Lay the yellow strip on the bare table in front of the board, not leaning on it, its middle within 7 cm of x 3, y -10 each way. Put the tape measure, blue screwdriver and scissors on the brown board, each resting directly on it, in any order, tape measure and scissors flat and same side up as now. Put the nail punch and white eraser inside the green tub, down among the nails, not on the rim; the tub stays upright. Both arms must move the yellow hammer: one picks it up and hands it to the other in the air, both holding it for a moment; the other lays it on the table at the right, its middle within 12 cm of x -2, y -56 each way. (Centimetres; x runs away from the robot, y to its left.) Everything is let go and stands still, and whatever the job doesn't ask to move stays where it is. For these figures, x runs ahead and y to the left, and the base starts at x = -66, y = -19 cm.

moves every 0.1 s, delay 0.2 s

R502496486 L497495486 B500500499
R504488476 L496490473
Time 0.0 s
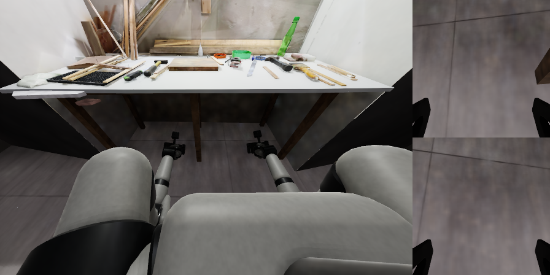C546 R579657383514567572598480500089e568602266 L439659382488568572598517500089e449603265

R505489466 L492491463
R507498474 L494499473
R505496476 L495498473
R505491472e498506471 L496491470
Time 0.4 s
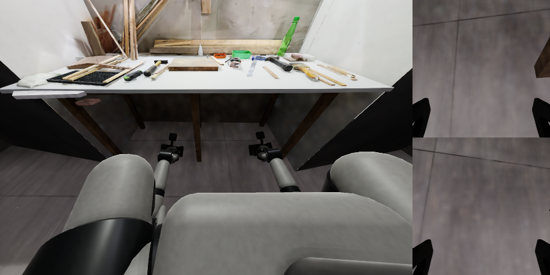C546 R580653375513567573598480500089e570604257 L437654373488568573598518499089e447605256

R507485468e498506466 L493488465e500505464
R504496476 L496498474e503504476
R502495477 L499496476
R504486474 L497487473
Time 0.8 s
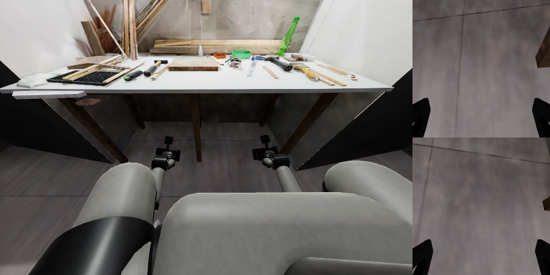C546 R582649364514566574598480499089e570606246 L435650363487568573598518500089e445606245

R505479471 L494481468
R502492479 L500493477
R501483476499500502500 L501483476498501497500
R503467470 L498466472499501496500
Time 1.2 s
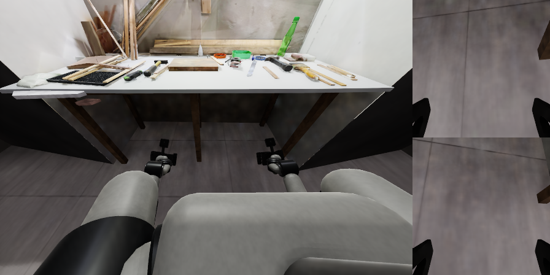C546 R583644354514566574598479499089e572606236 L432644353486567573598519501089e444606235

R504450474501499501500 L497448476
R499452480499499503500 L503451482499501496500
R503447492499498501500 L498445491497503497500e427433503
R502460499500498499500 L498454496499501501500e463446503
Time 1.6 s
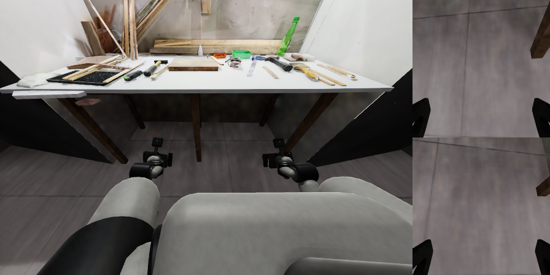C546 R584632343511568573599485499089e577601228 L432631344490568573599514501089e438601228

R502456503501498500500 L500454503500502500500
R498470499500500501500e494474499 L506474497499500498500
R504458503500500501500 L496458501500501498500
R496469501500500502500 L502469499500499500500
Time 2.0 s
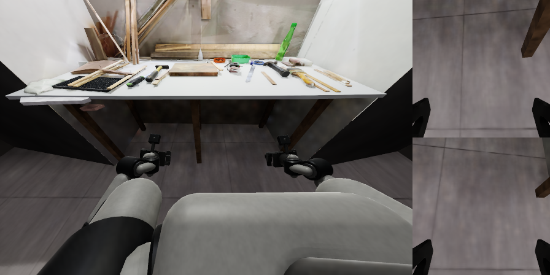C545 R591626342509568573599486501089e599593228 L438624342493570571599512498089e430592229

R503457504501500501500 L497459502500500498500
R500467502501501500500e496473501 L504471500500499498500
R501478502 L500479499
R496468501 L502470500500501498500
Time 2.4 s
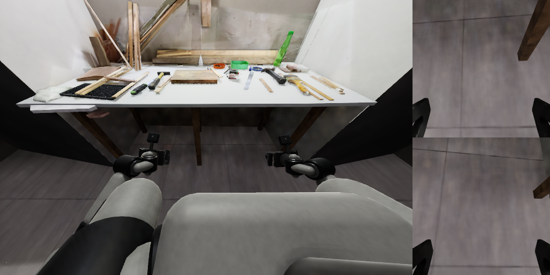C545 R594625342507569572599488501089e602592229 L441621342494570571600510499089e432590229

R501468503 L499472499500499499500
R503457502501501501500 L498459503501500499500
R499468501 L503470500500499499500
R503456502501501500500 L497457502500500498500
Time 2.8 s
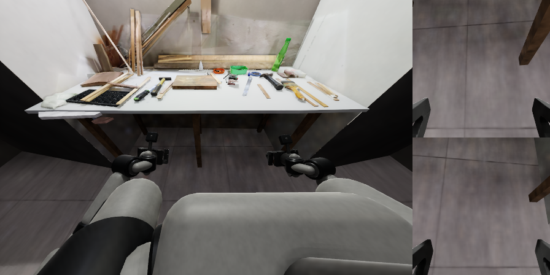C547 R589626339507569572599490500089e596593225 L437622341496570572600509497089e426591228

R499468501 L503469499500499499500
R503456502500501500500 L498457502501500498500
R499468502 L502470500500500499500
R502479502 L500480500500498502500
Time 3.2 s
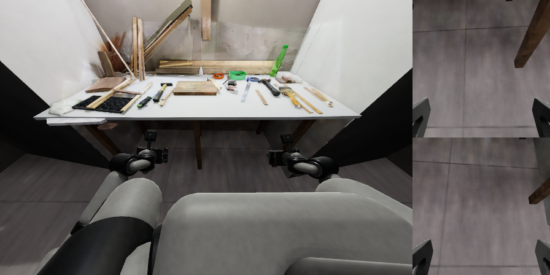C546 R592624341505569572600492501089e601592227 L439620341497570571600506499089e430591228

R499467502501500501500 L502471500500500498500
R503469503e494475500 L500470500501498498500
R502458503501501501500 L497457503501500499500
R497469502 L505471499499500499500
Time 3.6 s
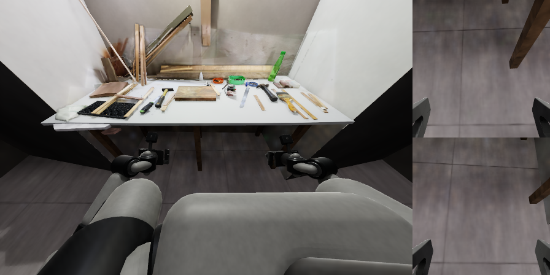C546 R595628342505570572600492501089e603595228 L442624342497570572600506499089e433595229

R503456502501501501500 L497457502500500498500
R501467502 L502470499500499499500
R503457503501500501500 L498457502501500498500
R499468502e497471501 L503469500500499500500
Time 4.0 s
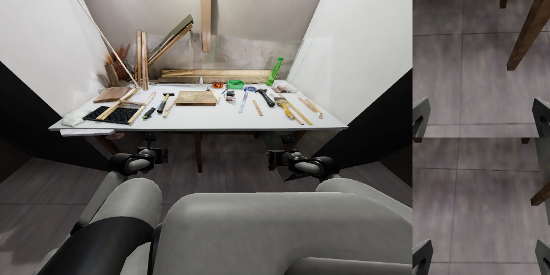C546 R591625341502570572600496500089e600594228 L439621341498570571600504499089e430592229

R502457503 L498458503499500499500
R498468502 L503470500498498499500
R501457503501501501500 L498454506499499498500
R501467503e495472502 L501467502499498499500
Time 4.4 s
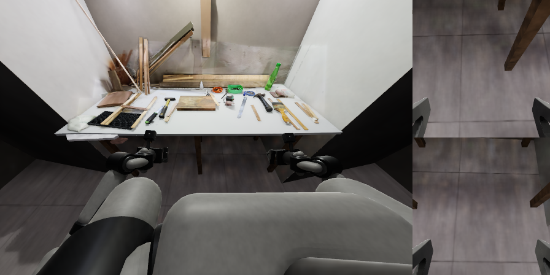C546 R589620339501570571600498501089e598590225 L437616338499571570600502499089e428589227

R496459506497499501500 L499457510495498500500
R486448509493496502500 L496449515488499500500
R480439519491494500500 L494441526490502498500
R486457517496497499500 L495457522496500499500
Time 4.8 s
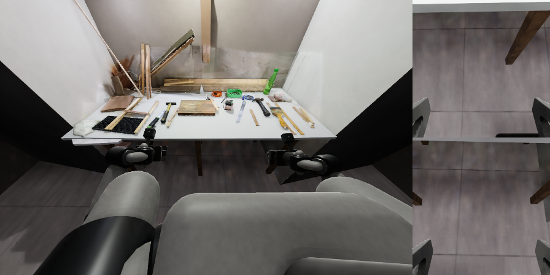C546 R591623340498574567600499503089e601594231 L440618340498579562600502500089e437596235

R493476511e488476508 L501481507496498500500
R493476509494498499500e488474522 L499483506492502499500
R488482506493497500500 L497483507493502499500
R494476511 L497480506494498502500
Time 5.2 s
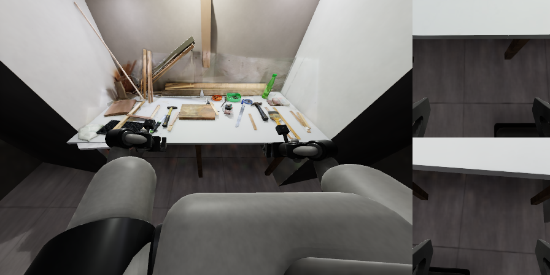C546 R583622342497580561600498506089e590600240 L435617347501583555600500498089e435599251

R493473513495498498500 L499476511494502500500
R489482508492497499500 L500482508493501498500
R495479511 L497479507496498501500
R504484507503501499500e497469494 L502486502496496502500
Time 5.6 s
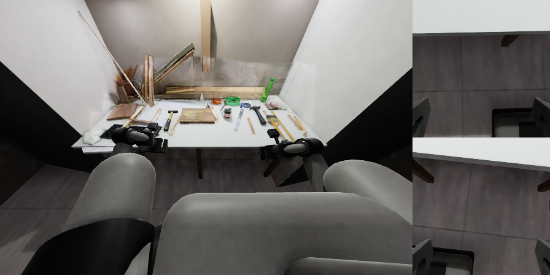C546 R585626345493585551599500513089e597598246 L441621349502588547600499498089e442594254

R490480508493496499500e490470518 L500482508492502499500
R487482506493497500500 L499480508493501499500
R491479511 L496477508496497502500
R498480510500499499500 L501486503498497502500
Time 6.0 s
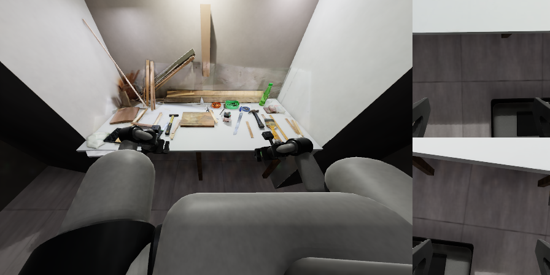C546 R577636343494588546599500513089e589602246 L436630350502592539600499497089e435596257

R493484506495497499500 L504495499
R491481509496497499500 L503495500
R494481512498498499500 L501498501
R494488508497499499500
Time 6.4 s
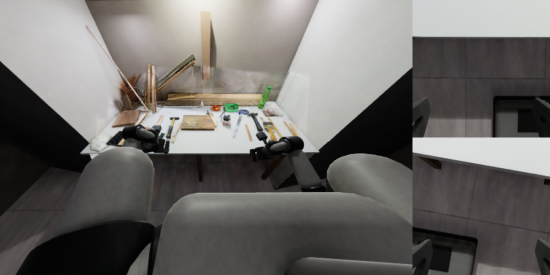C546 R572639348492590542598500518089e588601253 L433633351498593537600501501089e435596260

R495491506497499499500
R495490507
R495489507498498499500
R496490505497498499500
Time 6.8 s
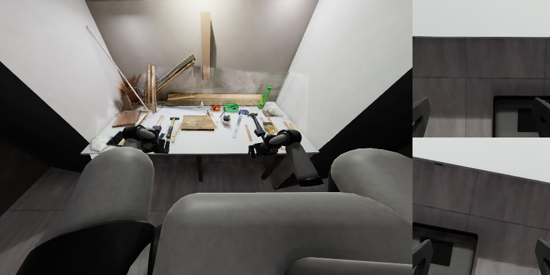C546 R570636350492592539598500519089e587600259 L433633351498593537600501501089e435596260

R498489505 L500496499
R500490505 L500498500
R502494502
R502496501 Le504499499
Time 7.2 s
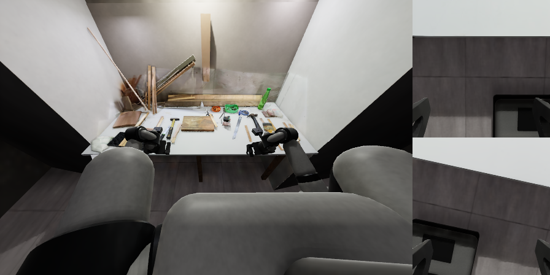C546 R570638353491593537598501522089e590600264 L436637353498593537600501501089e437597262

R501496501 Le505500500
R500497502 L503500499
R500497502 L502499500
R501498501
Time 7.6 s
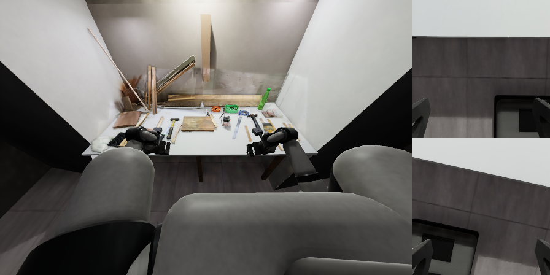C546 R572635350492593536598501520089e590597261 L437635352498593537600502500089e438595260

hold
hold
hold
hold
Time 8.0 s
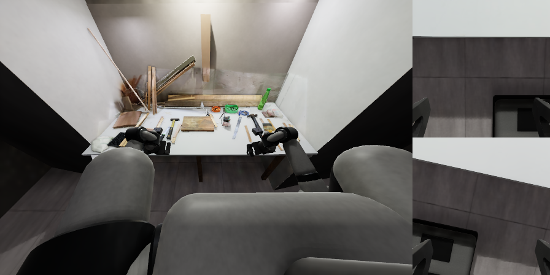C546 R572635350492593536598500520089e590597261 L437635352499593537600501500089e439595260

hold
B505499500
B510498500
B515497500
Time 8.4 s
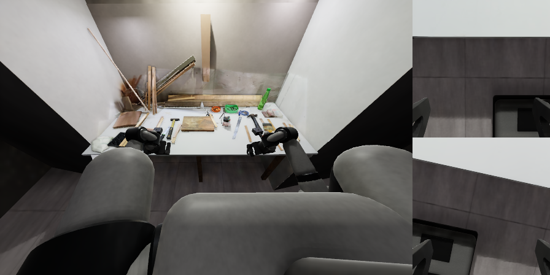C546 R572635351492593536598500520089e591597261 L437635352499593537600501500089e439595260

B518496500
B519496500
B520496500
B520496500
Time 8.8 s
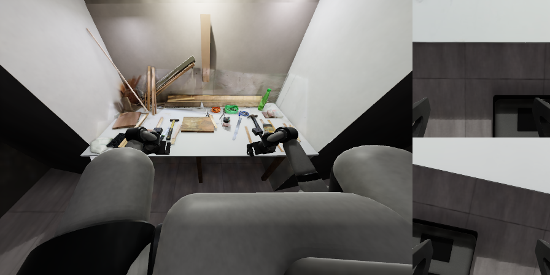C546 R567634354492593536598500521089e586596265 L432634355499593537600501500089e434594263

B520496500
B520496500
B519496500
B519495500
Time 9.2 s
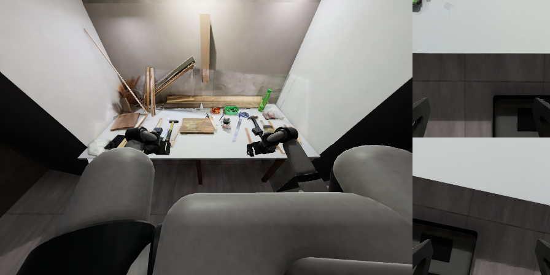C546 R570636355492593536598500522089e590598266 L435636354498593537600501501089e438596263

B519495500
B520495500
B520496500
B520496500
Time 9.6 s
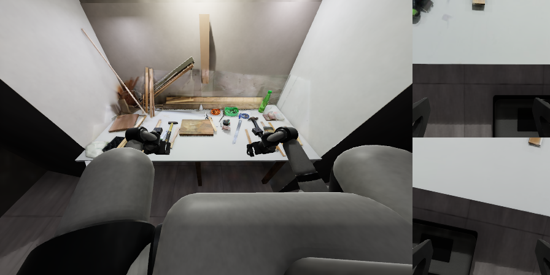C546 R568639357492593536598500521089e587600267 L433639357499593537600501501089e435599265

B520496500
B520496500
B520496500
B520496500
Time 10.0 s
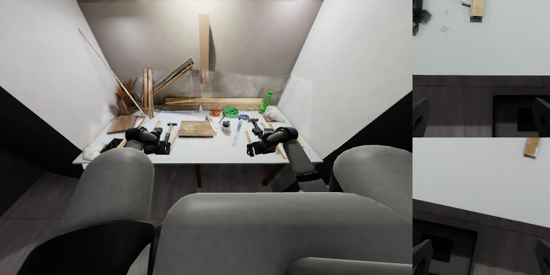C546 R568636352492593536598500521089e587598263 L433636353499593537600501500089e435596261

B519496500
B519495500
B519495500
B519495500
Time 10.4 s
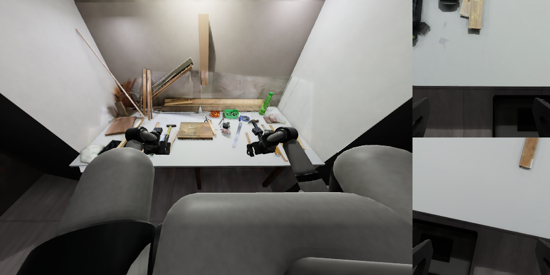C546 R574634352492593536598500521089e594596262 L439634352499593537600501501089e442594260

B520496500
B520496500
B520496500
B520496500
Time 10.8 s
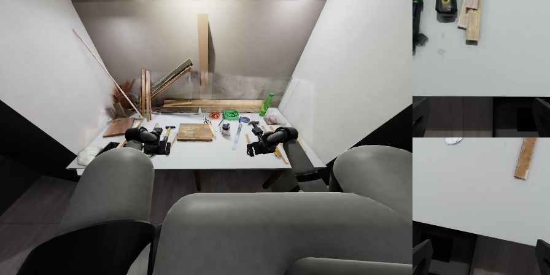C546 R570637355492593536598500522089e590599265 L435637354498593537600501501089e438597262

B520496500
B520496500
B520496500
B519495500
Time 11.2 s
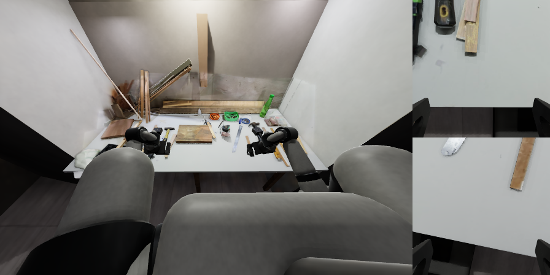C545 R575631358491593536597500523089e596593269 L440631357498593537600501502089e444591265

B519495500
B519495500
B519496500
B520496500
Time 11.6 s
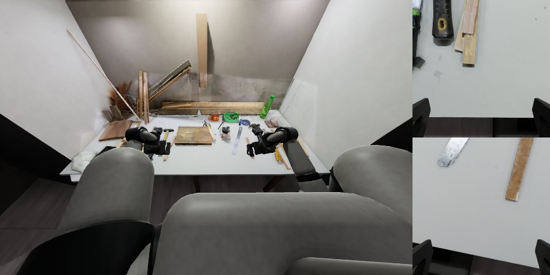C546 R569640352492593536598500521089e588602263 L434640353499593537600501500089e437600261

B520496500
B520496500
B520496500
B520496500
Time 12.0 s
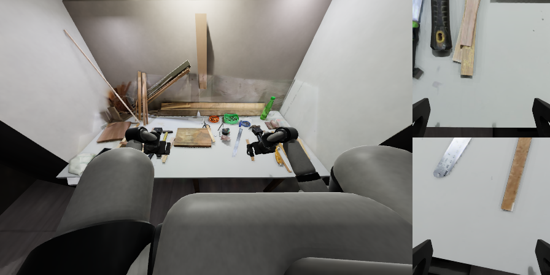C546 R571637352492593536598500521089e590599263 L436637353499593537600501500089e438597261

B520496500
B519495500
B519495500
B519495500
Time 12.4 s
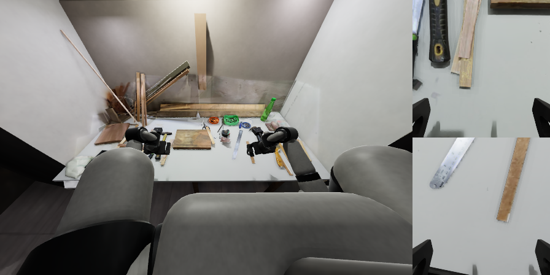C546 R567632354492593536598500521089e586594265 L432632355499593537600501500089e434592263

B520496500
B520496500
B520496500
B520496500
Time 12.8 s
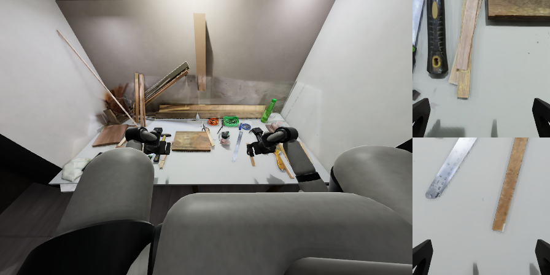C546 R570635353492593536598500521089e589597263 L435635353499593537600501501089e438595261

B520496500
B519496500
B519496500
B519496500
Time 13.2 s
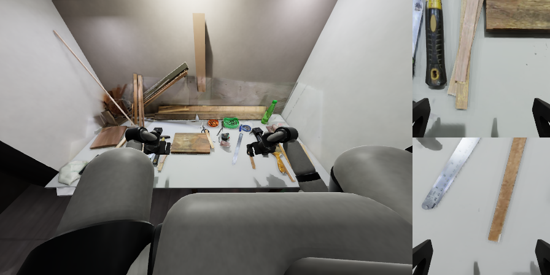C546 R575636352492593536598500521089e593598263 L440636353499593537600501500089e442596261

B520496500
B520495500
B520495500
B520495500
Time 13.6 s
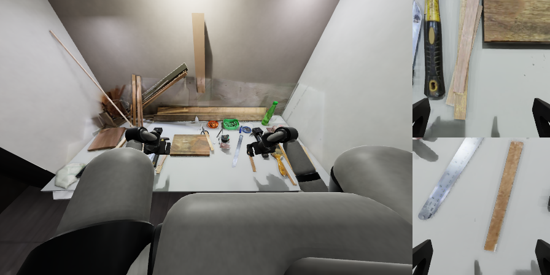C546 R568636352492593536598500521089e587598263 L433636353499593537600501500089e435596261

B520496500
B519496500
B519496500
B519496500
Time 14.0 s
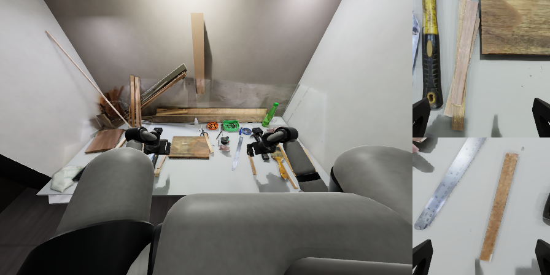C546 R568638352492593536598500522089e588600262 L433638351499593537600501501089e436598260

B520496500
B520496500
B520496500
B520495500
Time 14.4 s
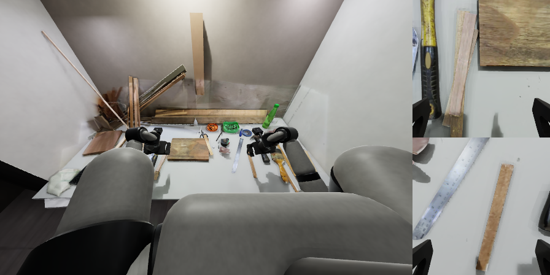C545 R568634357492593536598500522089e588596268 L433634357499593537600501501089e436594265

B520495500
B520495500
B520496500
B519496500
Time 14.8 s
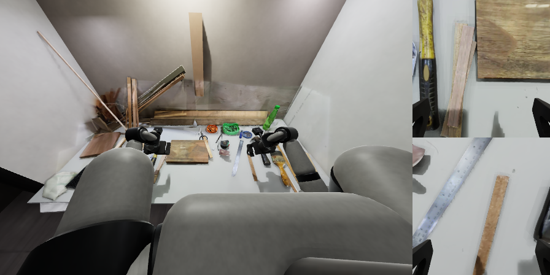C546 R572636354492593536598500521089e591598265 L437636355499593537600501500089e439596263

B519496500
B519496500
B519496500
B520496500
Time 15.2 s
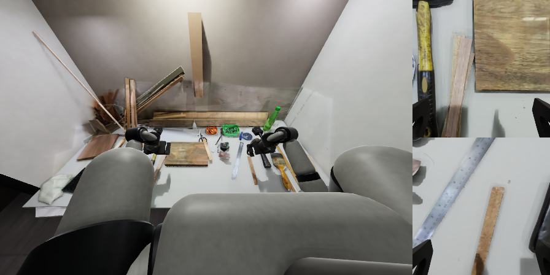C546 R570638352491593536597500522089e590600263 L434638350498593537600501502089e438598259

B520496500
B520495500
B515496500
B510497500
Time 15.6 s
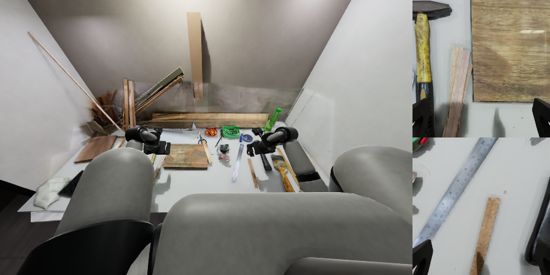C546 R572636354492593536598500521089e591598265 L437636355499593537600501501089e439596263

B505498500
hold
hold
hold
